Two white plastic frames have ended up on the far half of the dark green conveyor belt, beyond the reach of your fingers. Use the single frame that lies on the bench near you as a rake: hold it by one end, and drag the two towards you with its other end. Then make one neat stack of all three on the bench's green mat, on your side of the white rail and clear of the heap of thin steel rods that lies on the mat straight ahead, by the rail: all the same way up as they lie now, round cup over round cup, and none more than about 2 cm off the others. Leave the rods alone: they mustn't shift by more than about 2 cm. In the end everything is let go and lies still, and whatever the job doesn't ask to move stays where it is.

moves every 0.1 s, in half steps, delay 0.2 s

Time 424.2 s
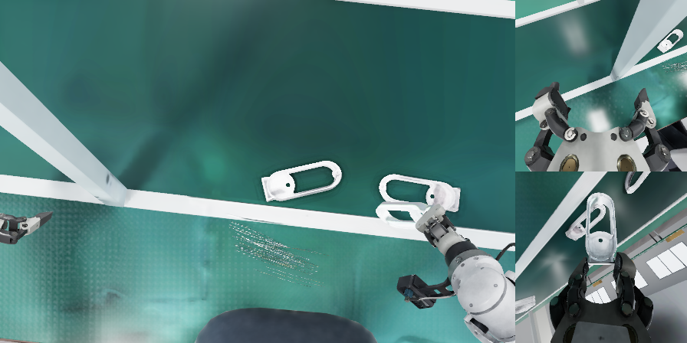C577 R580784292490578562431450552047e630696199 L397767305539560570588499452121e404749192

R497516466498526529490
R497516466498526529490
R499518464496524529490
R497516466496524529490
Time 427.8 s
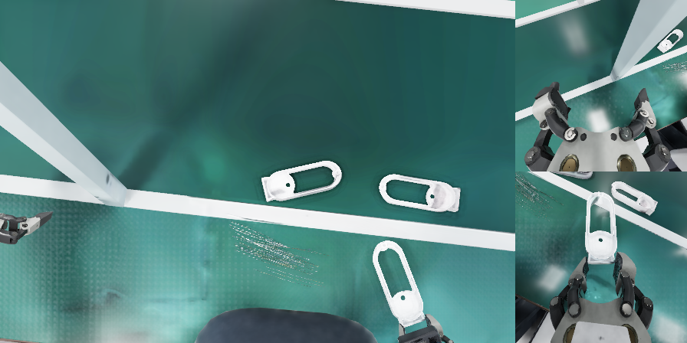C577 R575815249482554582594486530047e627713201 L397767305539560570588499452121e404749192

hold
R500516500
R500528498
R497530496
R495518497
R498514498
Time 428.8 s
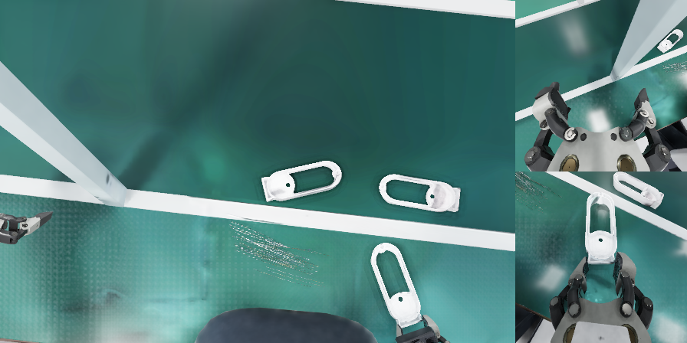C577 R575821248482554582594486530047e625718204 L397767305539560570588499452121e404749192

R500514498
R500510498
R500504500
hold
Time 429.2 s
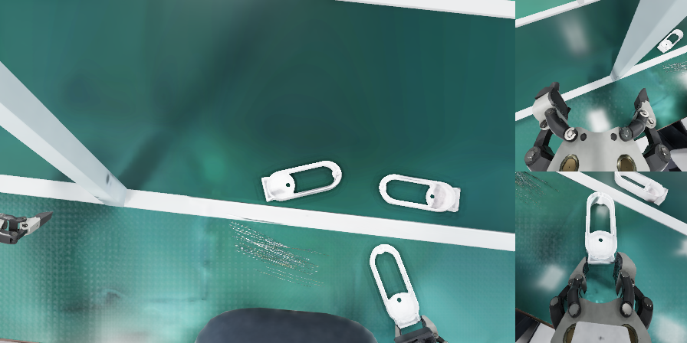C577 R575824248482554582594486530047e624720204 L397767305539560570588499452121e404749192

hold
hold
R500500500500500500539
R500500500500500500539
R500500500500500500533
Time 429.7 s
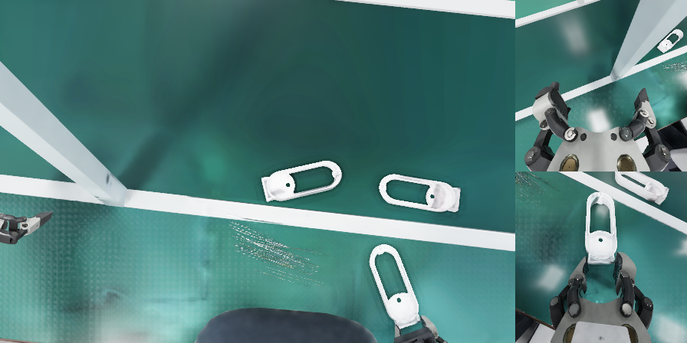C577 R575824248482554582594486530049e623721205 L397767305539560570588499452121e404749192

R500500500500500500514
hold
hold
hold
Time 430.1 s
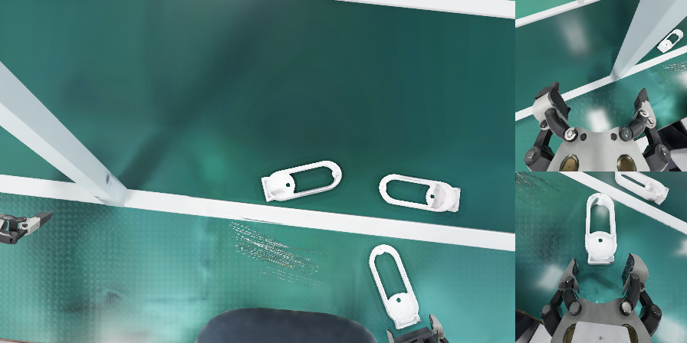C577 R575824248482554582594486530085e624719204 L397767305539560570588499452121e404749192

hold
R501464508496498499500
R502430516493494495500
R513438545490488489500
R522468564485482484500
R522482578485480480500
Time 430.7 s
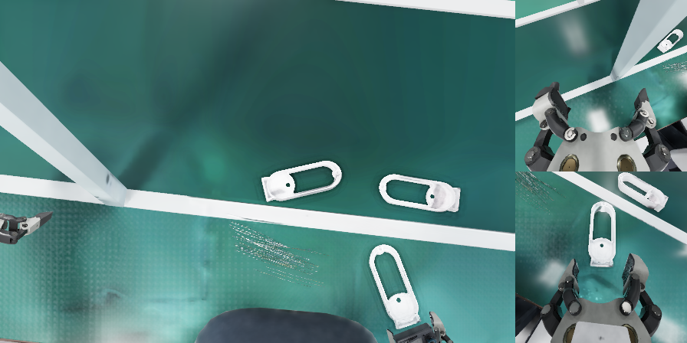C577 R574818249479559578592486535085e626713202 L397767305539560570588499452121e404749192

R520486580485480480500
R516488581483478482500e503482495
R518490578483476482500e501490506
R520490578485478482500
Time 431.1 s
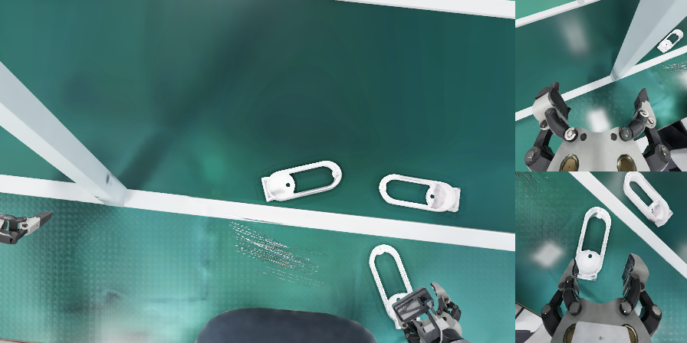C577 R576816261476573564583481552085e629704200 L397767305539560570588499452121e404749192

R517492576483478480500
R514492579483476480500
R512492579485476482500
R511494577483476482500
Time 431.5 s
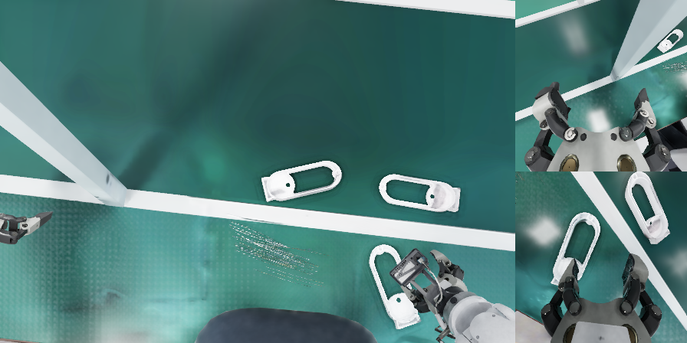C577 R580816276477585546568480570085e628702207 L397767305539560570588499452121e404749192

R511494577483476482500
R512494579483474480500
R511494577481474481500e465506578
R511494577483476480500e459510579
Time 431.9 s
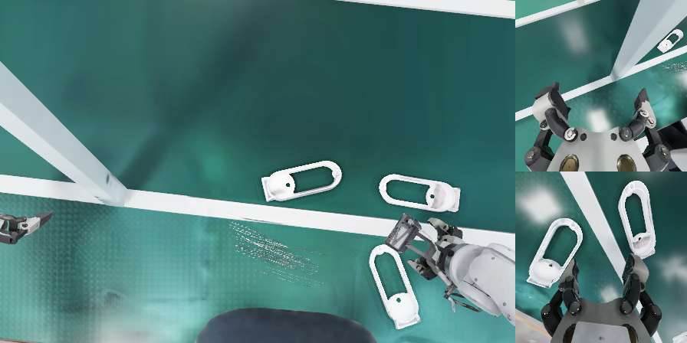C577 R583816289481594530553484584085e623701222 L397767305539560570588499452121e404749192

R509498575483478482500
R503502544488486490500
R503496546492488489500
R508500539488484488500
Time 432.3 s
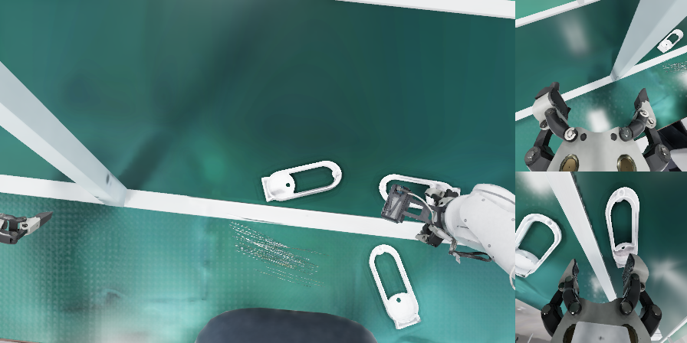C577 R585815301488598517539489592085e617702235 L397767305539560570588499452121e404749192

R507498545488484490500
R504500528493492493500
R503502522495494493500
R503502518493492493500
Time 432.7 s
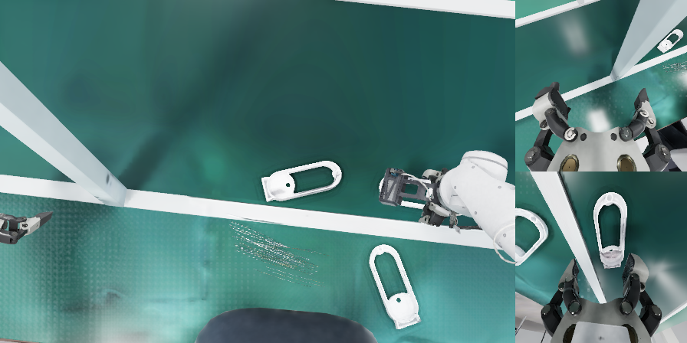C577 R586814309494599508529494595085e609703244 L397767305539560570588499452121e404749192

R503502522495492495500
R502502516495494495500
R504502514495496495500
R502502514495496497500
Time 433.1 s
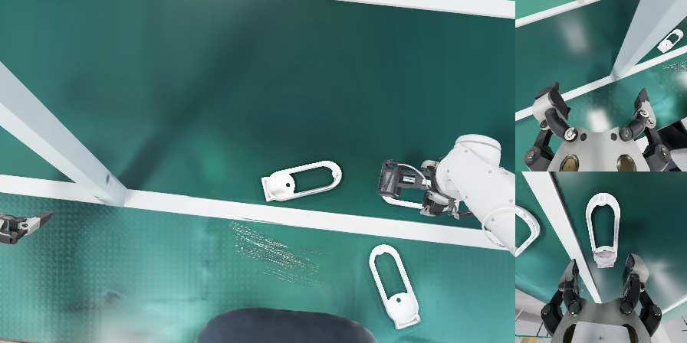C577 R587814313498600504524497597085e604704249 L397767305539560570588499452121e404749192

R502502514495494497500
R502502512495494497500
R501502508
hold
